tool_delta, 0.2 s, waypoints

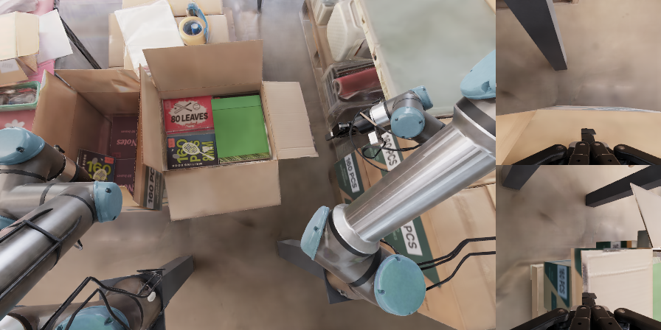R 374 839 340, -61 78 -10, -78 -62 -10, 0. L -394 757 102, 0 99 -15, -100 0 -5, 0. Camera 1156, 8 96 26, 100 -8 0

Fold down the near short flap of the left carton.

R499489516495500500501 L479499510500498500500
